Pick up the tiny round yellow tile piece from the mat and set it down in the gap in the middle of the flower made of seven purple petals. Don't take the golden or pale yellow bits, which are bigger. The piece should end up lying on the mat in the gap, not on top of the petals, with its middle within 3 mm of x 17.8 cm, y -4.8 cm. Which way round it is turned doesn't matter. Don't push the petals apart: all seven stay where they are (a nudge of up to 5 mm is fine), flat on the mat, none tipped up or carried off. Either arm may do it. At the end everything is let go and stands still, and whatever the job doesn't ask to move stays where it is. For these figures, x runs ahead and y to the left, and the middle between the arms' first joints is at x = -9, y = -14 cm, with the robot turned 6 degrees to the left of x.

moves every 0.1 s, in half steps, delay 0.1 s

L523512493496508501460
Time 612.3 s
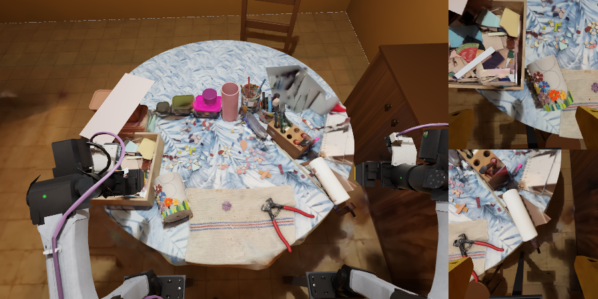C562 R601652313499588547600501500093 L424653310500588547600499503093

L546524485492518502460
L590546472487534506460
L615554459486546509461
L628560453488550510471
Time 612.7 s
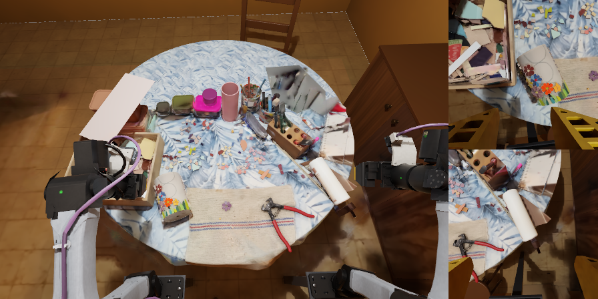C562 R601652313499588547600501500093 L437661307506592538599500485025

L625562456490548509490
L618570462488546510500
L617574467488546510500
L617578471488544510500
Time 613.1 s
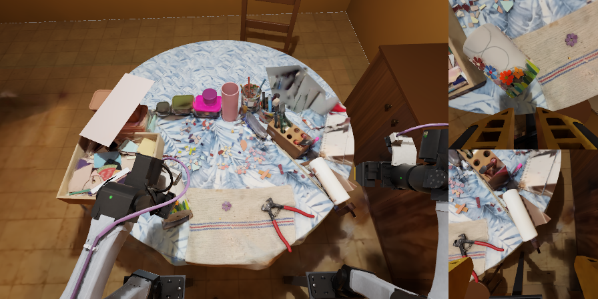C562 R601652313499588547600501500093 L459674297512596525588501453016

L618586475488544508500
L605586481488540508500
L594578485489534506500
L573558492493526504500
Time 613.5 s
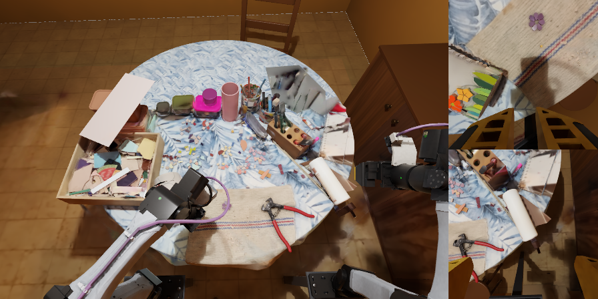C562 R601652313499588547600501500093 L477688292511599513573501432016

L558546492494522502500
L538530494496514501500
L523522495498510501500
L513512496498506501500
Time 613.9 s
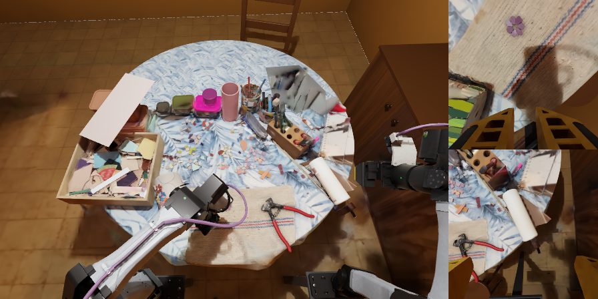C562 R601652313499588547600501500093 L484693291511599510567500425016

L507510496
L505508494
L503508495
L503508495
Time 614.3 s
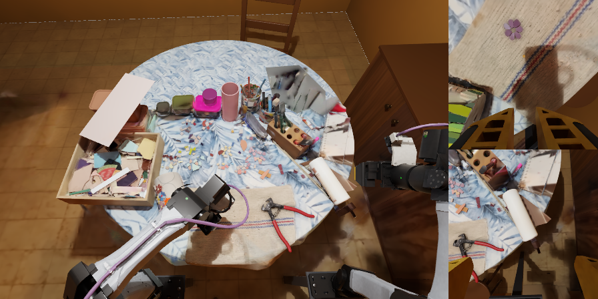C562 R601652313499588547600501500093 L485694291511599511566501425016

L503508495
L503506495
L501504496
L501502496
hold
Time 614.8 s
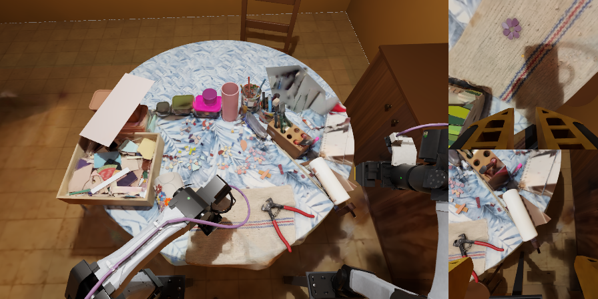C562 R601652313499588547600501500093 L485694291510599510565500424016

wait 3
L506518506496500501500
L515536514495500504500
L526570528490500509500
L534594535489500512500
L534598535491500511500
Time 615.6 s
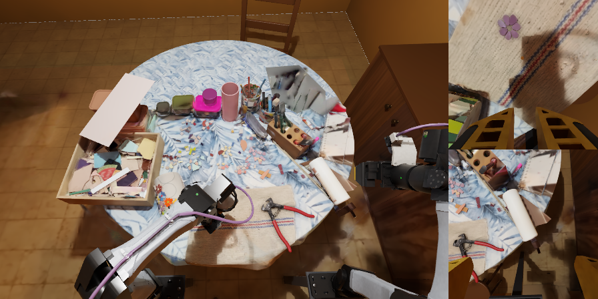C562 R601652313499588547600501500093 L487704293504600503565499424016

L532588534494500508500
L524564528499498504500
L516548524501498502500
L510528518
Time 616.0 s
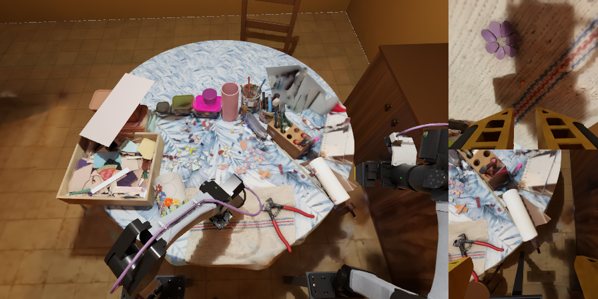C562 R601652313499588547600501500093 L491718296500600498565499424016

L506518513
L502510508
L499506504
L496506501
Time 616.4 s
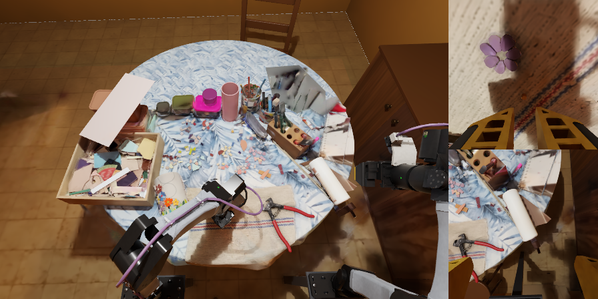C562 R601652313499588547600501500093 L492719298501600499565499424016

L496504501
L496506499
L496504499
L496504501
L496502501
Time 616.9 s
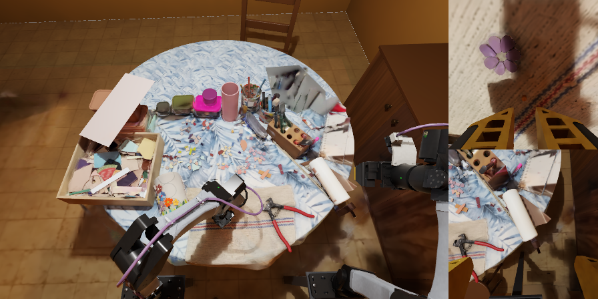C562 R601652313499588547600501500093 L492720298501600499565499424016

L496500501
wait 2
L497508499
L496514499
L497518499
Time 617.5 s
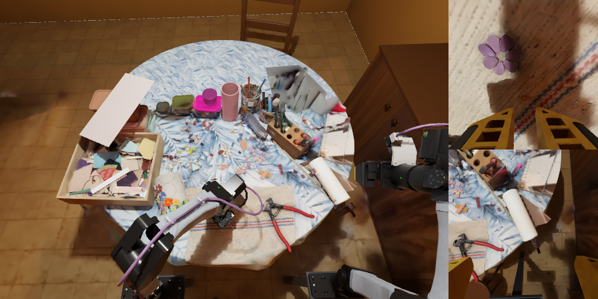C562 R601652313499588547600501500093 L492721297500600499565499424016

L498520501
L501518504
L501518504
L504516505
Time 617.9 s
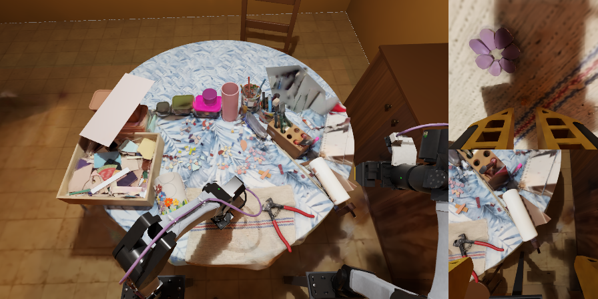C562 R601652313499588547600501500093 L491724297500600498565499424016

L502514506
L502508506
L501504504
L501502504
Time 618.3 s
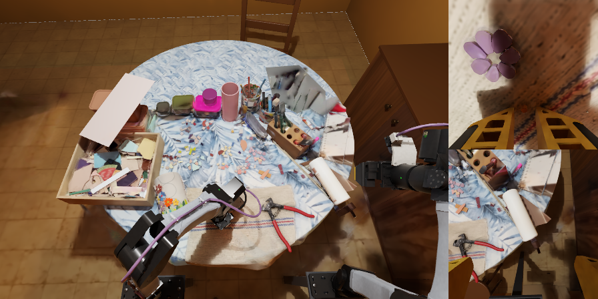C562 R601652313499588547600501500093 L492725297500600498565499424016

hold
hold
hold
hold
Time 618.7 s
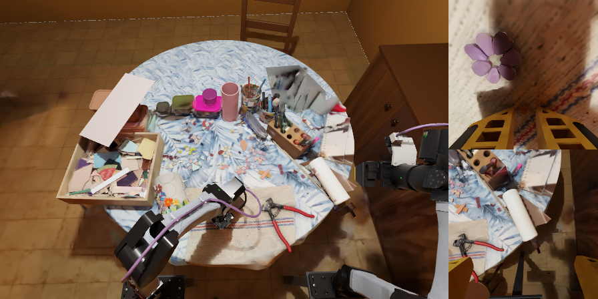C562 R601652313499588547600501500093 L492725297500600499565499424016

hold
hold
L500502500501498502484
L500502500499498503484
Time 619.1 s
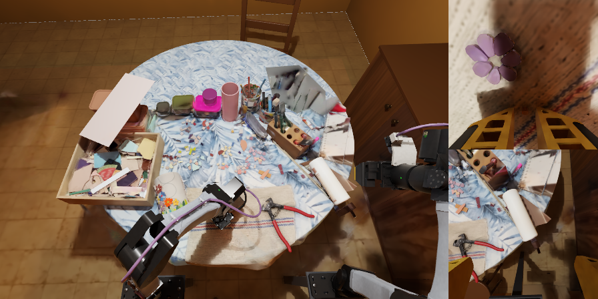C562 R601652313499588547600501500093 L492725297500600499565499424003

hold
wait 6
L500492500
L501482502
L509462514
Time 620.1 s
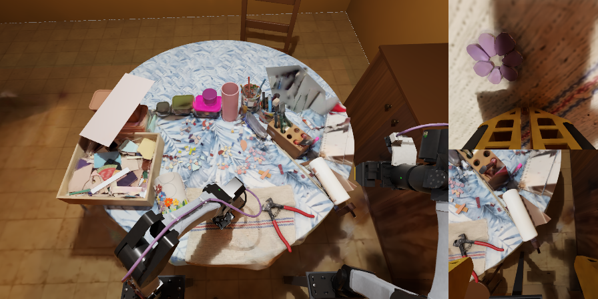C562 R601652313499588547600501500093 L492725297500600499566499425003

L517444526
L527446544
L527462552
L517488539
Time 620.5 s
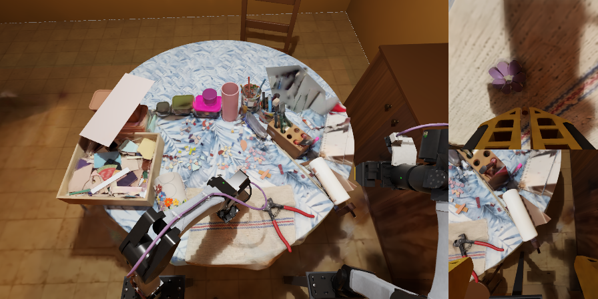C562 R601652313499588547600501500093 L498719305502600501566500425003

L507504527495502504497
L495502512495504504497
L497496509
L496488508
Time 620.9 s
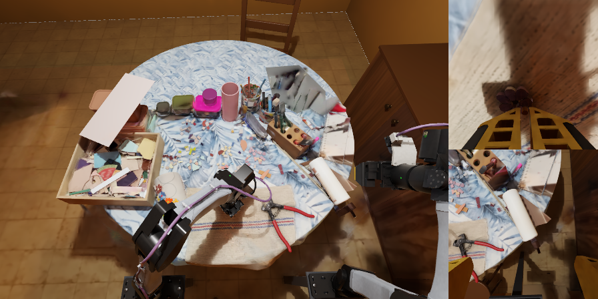C562 R601652313499588547600501500093 L499723307499600499566500425003

L496484508
L495484506
L495484506
L495484506
L495484506
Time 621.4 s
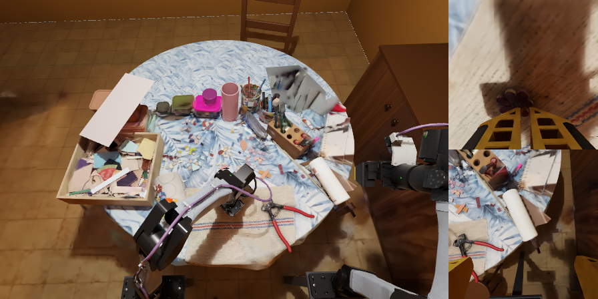C562 R601652313499588547600501500093 L500723308499600499566500425003

L495486506
L496490501
L497492499
L499494498
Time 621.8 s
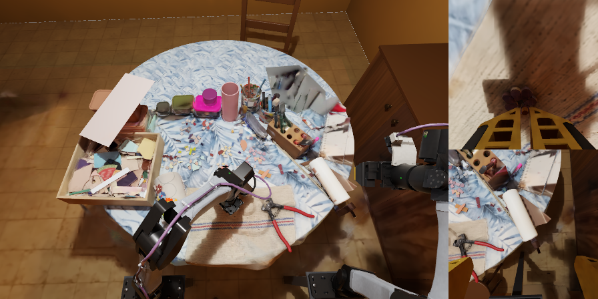C562 R601652313499588547600501500093 L499722308499600498565499424003

L502494499
L503496501
L503496501
L503496501
L503496501
L503496501
L503496501
L501496502
L501496502
L503496501
L503496501
L503496501
L501496502
L503496501
hold
L499502503
L494506506
L494508506
L494512506
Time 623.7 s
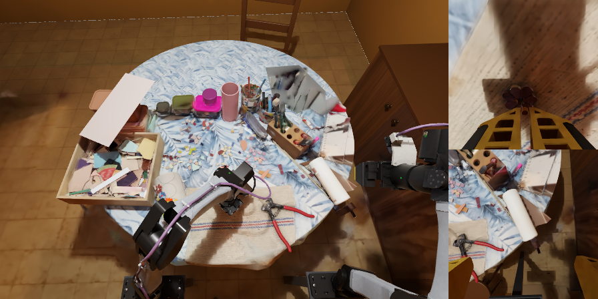C562 R601652313499588547600501500093 L498722309499600498565499424003

L495518504
L499518503
L498520501
L496520499
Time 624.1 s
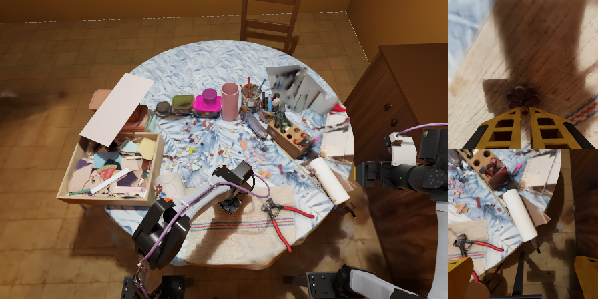C562 R601652313499588547600501500093 L498722309499600499565499424003

L495520497
L495520497
L494520495
L495516497
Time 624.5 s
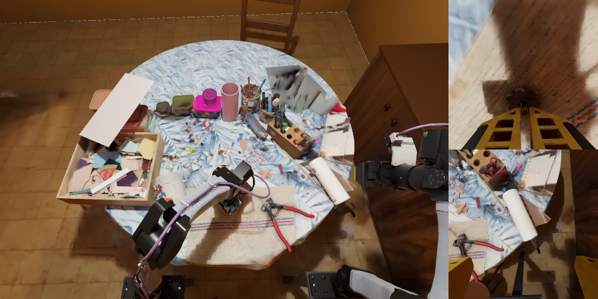C562 R601652313499588547600501500093 L498723309499600499565500424003

L497512499
L500508500
L500506500
L499504498
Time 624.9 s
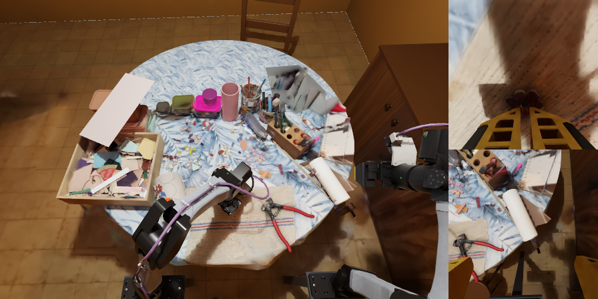C562 R601652313499588547600501500093 L498723309500600499565500424003

L499504498
L497504499
L499504498
L497504499
L499504498
L499504498
L499504498
L497504499
L499504498
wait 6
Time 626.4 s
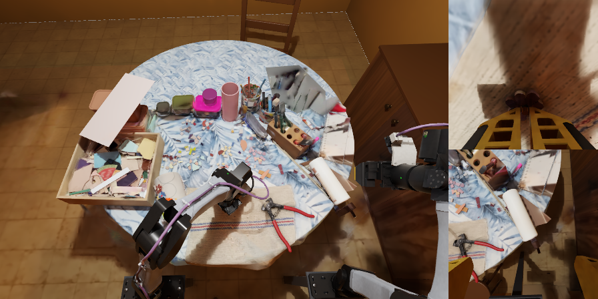C562 R601652313499588547600501500093 L498724309499600499565499424003

hold
L500500500500498500514
L500500500500498500506
hold
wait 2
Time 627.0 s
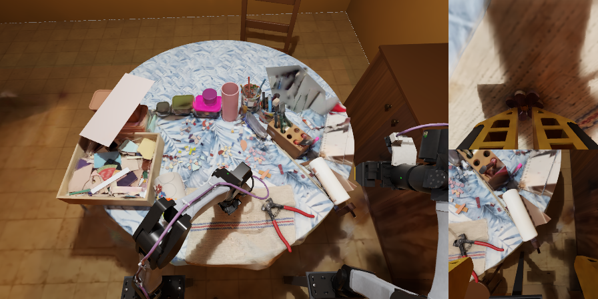C562 R601652313499588547600501500093 L498724309499600499565499424008

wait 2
L500484500
L499468498
L494434495
L489402491
L474378479501500497524
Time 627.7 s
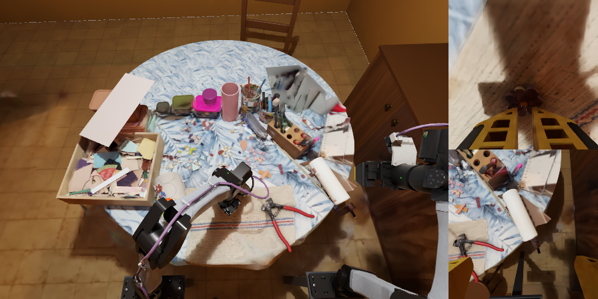C562 R601652313499588547600501500093 L497722309498600497565499424008

L457362465503500497524
L461384468505500496513
L474420479
L486456488
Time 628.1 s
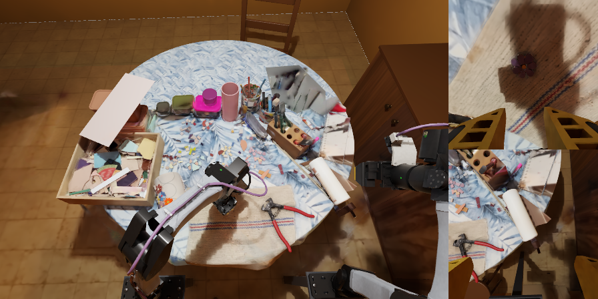C562 R601652313499588547600501500093 L493707306500600499565500424031

L491472492
L494472494
L494472495
L497474499
